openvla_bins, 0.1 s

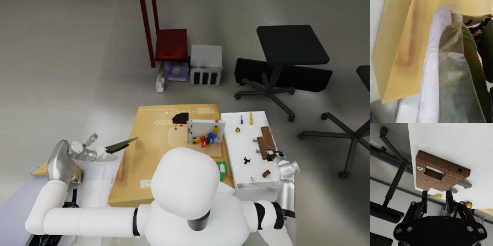R 501 177 1302, 11 -15 98, -92 37 16, 29. L -390 210 1240, 48 31 82, 82 -48 -30, 70. Camera 1250, -1 -56 -83

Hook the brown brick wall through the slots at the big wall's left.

132 128 130 124 123 137 121 128 128 128 128 128 128 255
